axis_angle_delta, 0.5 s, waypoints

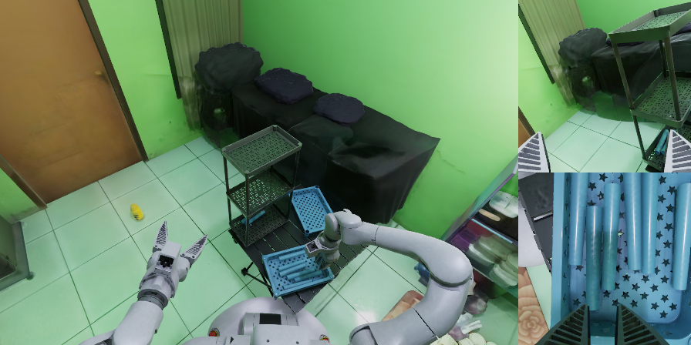R 401 -202 91, 0 1 -100, 93 38 0, 26. L 290 291 486, 94 -1 -34, -11 -96 -27, 119. Camera -125 59 1187, 70 2 -72, 5 -100 2

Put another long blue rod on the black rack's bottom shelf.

right position: -1.2 -0.7 0.0; rotation: -0.60 -0.54 -0.59 0.3; gripper: 2.8
